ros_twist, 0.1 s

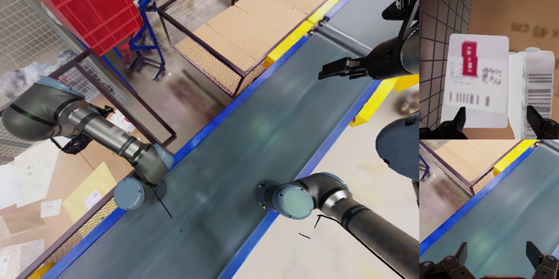R 375 -355 817, 46 2 -89, 3 -100 -1, 87. L 509 830 150, 13 -7 -99, -86 49 -15, 88. Camera 72 -7 1154, 27 3 -96, 4 -100 -2

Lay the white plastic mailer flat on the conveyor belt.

right_twist: {linear: {x: 0.000, y: 0.000, z: 0.000}, angular: {x: 0.00, y: 0.00, z: 0.00}}
right_gripper: {position: 0.087}
left_twist: {linear: {x: -0.056, y: 0.033, z: 0.004}, angular: {x: 0.00, y: 0.00, z: 0.00}}
left_gripper: {position: 0.087}
